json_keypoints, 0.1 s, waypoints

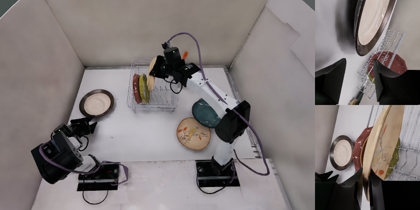R 434 19 285, 67 54 -50, 25 -81 -53, 10. L 280 381 56, 87 -5 -49, 50 7 87, 47. Camera -105 8 852, 52 -2 -86, -3 -100 0
{"right": {"points": [352.7, -45.8, 345.0, 429.8, 31.3, 292.8, 437.3, 7.3, 276.9]}, "left": {"points": [176.0, 386.7, 115.7, 296.8, 383.3, 85.4, 263.4, 378.7, 27.3]}}

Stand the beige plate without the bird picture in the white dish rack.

{"right": {"points": [350.2, -46.7, 355.4, 428.6, 28.6, 303.5, 434.1, 12.7, 292.7]}, "left": {"points": [176.5, 387.3, 115.8, 297.3, 383.1, 85.4, 263.9, 378.2, 27.4]}}
